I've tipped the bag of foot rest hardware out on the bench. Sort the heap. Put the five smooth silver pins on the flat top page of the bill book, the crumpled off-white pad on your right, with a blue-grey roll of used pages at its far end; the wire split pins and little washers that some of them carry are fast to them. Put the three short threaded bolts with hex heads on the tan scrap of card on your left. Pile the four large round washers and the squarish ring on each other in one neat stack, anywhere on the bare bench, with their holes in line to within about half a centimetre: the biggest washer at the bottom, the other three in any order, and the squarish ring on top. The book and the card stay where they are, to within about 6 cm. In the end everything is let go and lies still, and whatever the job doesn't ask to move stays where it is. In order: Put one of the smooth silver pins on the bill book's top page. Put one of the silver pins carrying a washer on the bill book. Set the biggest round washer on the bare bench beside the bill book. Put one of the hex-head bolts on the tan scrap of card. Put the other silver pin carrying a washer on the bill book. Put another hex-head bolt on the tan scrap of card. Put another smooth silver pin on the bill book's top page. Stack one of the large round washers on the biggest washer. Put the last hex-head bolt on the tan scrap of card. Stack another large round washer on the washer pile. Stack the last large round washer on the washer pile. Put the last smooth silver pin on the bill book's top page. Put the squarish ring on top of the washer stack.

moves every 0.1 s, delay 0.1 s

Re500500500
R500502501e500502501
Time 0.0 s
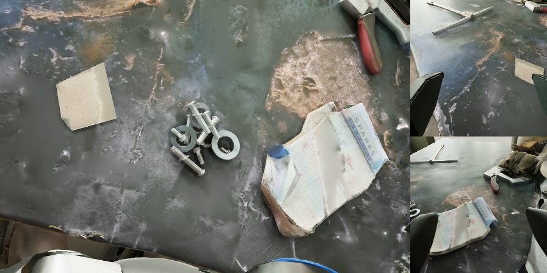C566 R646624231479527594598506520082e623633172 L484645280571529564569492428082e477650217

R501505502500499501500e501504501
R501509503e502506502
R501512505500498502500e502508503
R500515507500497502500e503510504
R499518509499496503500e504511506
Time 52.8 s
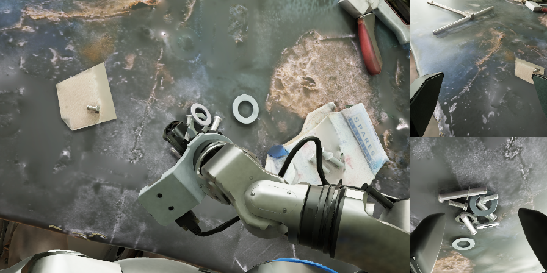C566 R566667261509598517427495568067e591593236 L484645280571529564569492428082e477650217

R506505494500492499500
R505505495500493499500e507503502
R504505496500494499500
R503505496501494499500
R503504496501493499500
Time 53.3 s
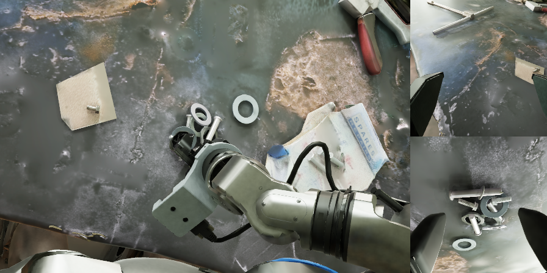C566 R569669259509598518421496562067e594593236 L484645280571529564569492428082e477650217

R502503496501495500500
R501503497500497500500
R499502497
R499502499
R499502499
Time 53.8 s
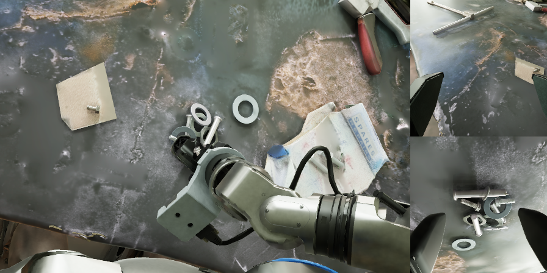C566 R569669259508598519420495559067e595593236 L484645280571529564569492428082e477650217

R499501499
hold
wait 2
R499512499
R500523499
R501525501
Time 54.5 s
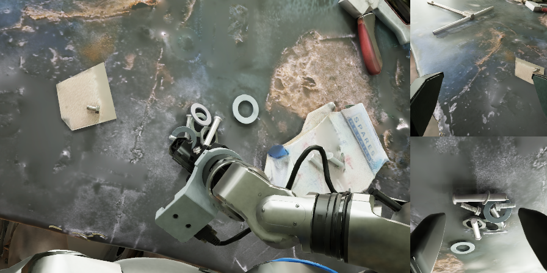C566 R569673258508598518418496558067e594595237 L484645280571529564569492428082e477650217

R503521504
R502511504
R502504503
R502500502
R501499501
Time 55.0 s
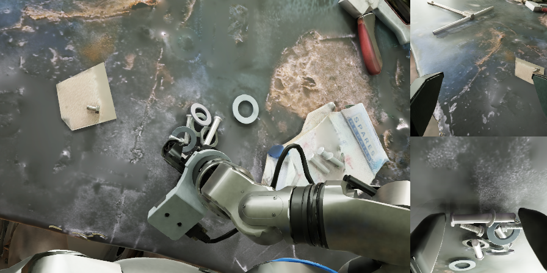C566 R569678258508598519419496558067e592598241 L484645280571529564569492428082e477650217

R501499501501500500460
R502499501500500500460
R502499501500500500460
R501499501500500500460
R501499501501501500460
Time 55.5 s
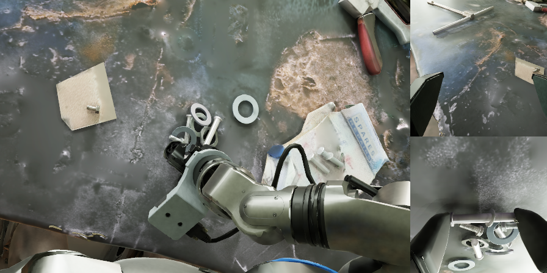C566 R569678258508598519418495557059e592597240 L484645280571529564569492428082e477650217

R501493501
R501487501
R500478499
R499473497
R498480498
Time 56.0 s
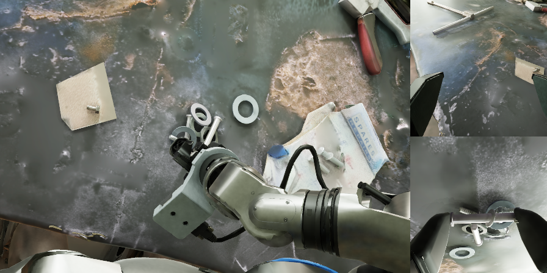C566 R570671260508597521419494558059e594595238 L484645280571529564569492428082e477650217

R498492497
R498499498
hold
hold
hold
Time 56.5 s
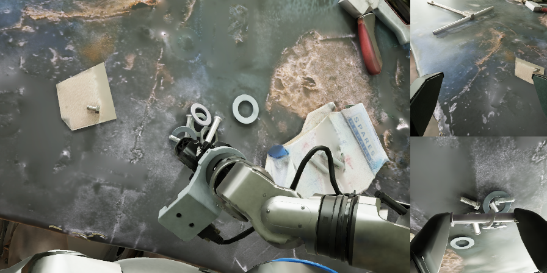C566 R569669259508598520419495558059e596593235 L484645280571529564569492428082e477650217

hold
hold
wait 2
R512493498497493500490
R525485495495487501490
R537488495495483501490
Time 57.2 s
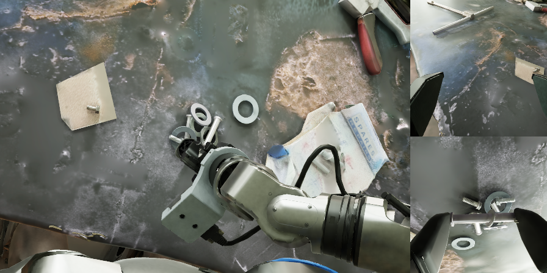C566 R572666259504598518417494555059e601594233 L484645280571529564569492428082e477650217

R541497491494480499490
R536503491494483497490
R536503491494483497490
R538503492493483498490
R536502493494485498490
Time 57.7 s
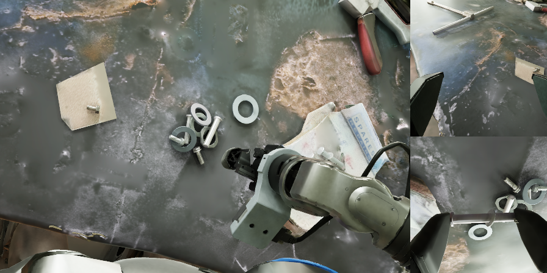C566 R588664257500599510407496535059e618599224 L484645280571529564569492428082e477650217

R537502492494483497490
R538502492494482498490
R535502493494485498490
R536501492494484497490
R538501492494483497490
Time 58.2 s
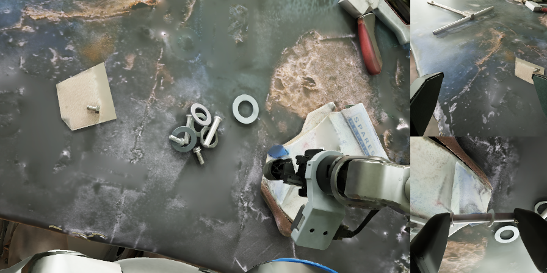C566 R603665255500600502401500515059e625605219 L484645280571529564569492428082e477650217

R535501493494485498490
R534500494495484498490
R533500494495484498490
R533500495496485498490
R521498498498489498490
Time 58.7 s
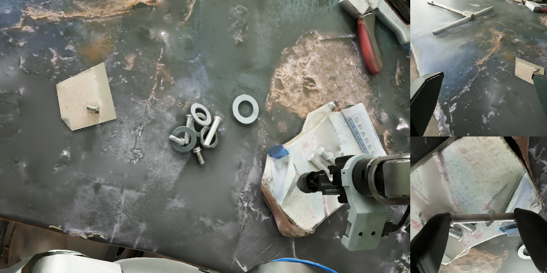C566 R618666252501600494400501494059e627609219 L484645280571529564569492428082e477650217

R516504499498492497490
R513510498497493497490
R512513497497493497490
R509510500499493497490
R507508500499494498490
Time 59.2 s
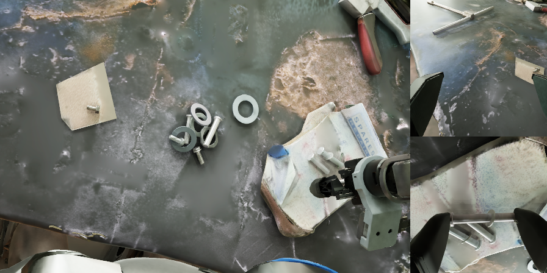C566 R624669251504600491401503485059e628610220 L484645280571529564569492428082e477650217

R505506500499495498490
R505505501500495498490
R504505500499496499490
R504505501500496499490e498497501
R505504501500496498490e497494501
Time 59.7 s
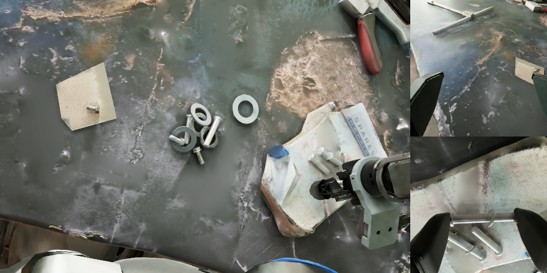C566 R626672251505599490402503481059e628612220 L484645280571529564569492428082e477650217

R504504500500497498490
R502504499498498499490
hold
hold
hold
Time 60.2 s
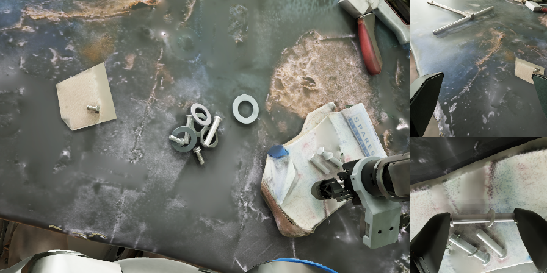C566 R626673251505599490402503480059e628610220 L484645280571529564569492428082e477650217

hold
hold
hold
hold
R500501500500499500514
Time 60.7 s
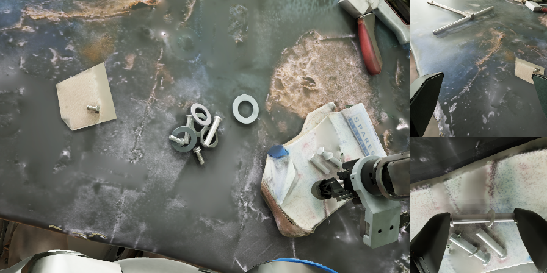C566 R627673251506599490402504479059e628610221 L484645280571529564569492428082e477650217

R500501500500499500509
R500500500500500500507
hold
hold
hold
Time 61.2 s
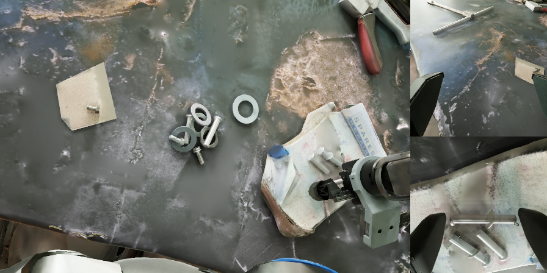C566 R627673251507599490403504478067e627610221 L484645280571529564569492428082e477650217

R488486502502498501500
R478473504504496501500
R465477505504495502460
R460491502502495503460
R456501503501495505461
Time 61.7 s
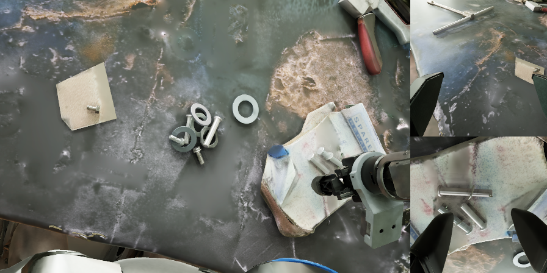C566 R617665254507600497404506472034e624605221 L484645280571529564569492428082e477650217

R467503501501498504480
R468502503502498504492e486486506
R465502504503497504500e485486507
R459502506503495504500
R468503503502498504500
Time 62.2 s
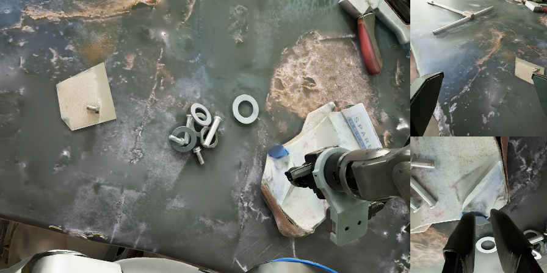C566 R601665256503600502407503464015e617598224 L484645280571529564569492428082e477650217

R468501505503498503500
R465501506504497504500
R461501507504496504500
R468500507504497504500
R473503506503498503500
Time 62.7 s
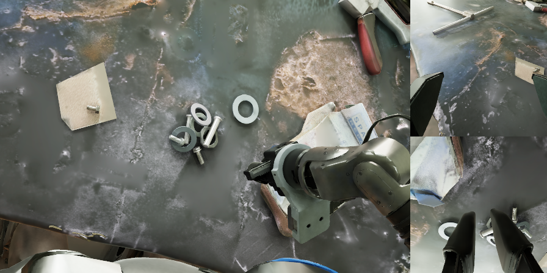C566 R587666259499600507409502458015e611595228 L484645280571529564569492428082e477650217

R478505505502499503500
R480506504502499503500
R484505503502499503500
R487505502
R490504502
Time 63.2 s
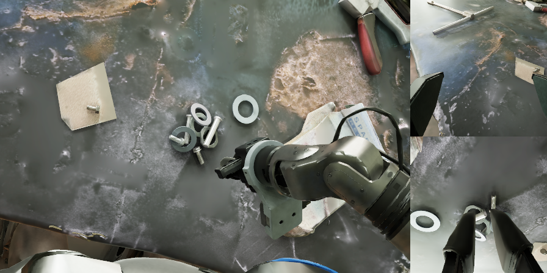C566 R578668260496599510411501455015e607595232 L484645280571529564569492428082e477650217

R492504502500500501500e500505506
R494503502e501505505
R494502503501500502500
R494501503
R494502502
